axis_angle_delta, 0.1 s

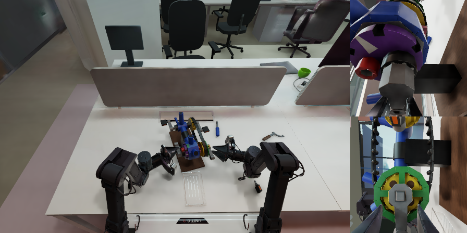R 343 -135 120, 26 97 4, 4 3 -100, 41. L 347 54 126, 54 -84 -4, -5 2 -100, 17. Camera -120 72 890, 67 0 -74, -1 -100 0

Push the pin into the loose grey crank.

right position: -0.1 -0.5 -0.1; rotation: 0.17 0.81 -0.56 0.4; gripper: 4.2
left position: -0.2 -0.3 0.1; rotation: -0.13 -0.55 -0.82 1.5; gripper: 0.0
